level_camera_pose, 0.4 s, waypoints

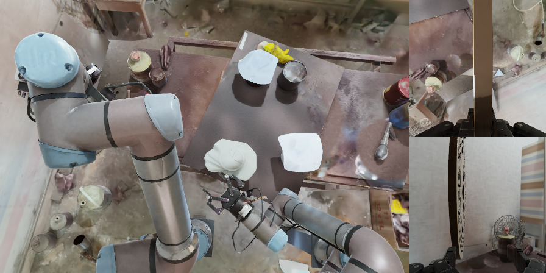R 23 974 63, -74 7 67, 67 0 74, 76. L -309 622 260, -29 93 23, -64 -1 -77, 19. Camera 2103, 0 97 23, 100 0 0
R506743266426507567567500574076 L423655315471593523436499423019

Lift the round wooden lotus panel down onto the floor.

R507744265426507567567500574076 L380669322472592526433500426000
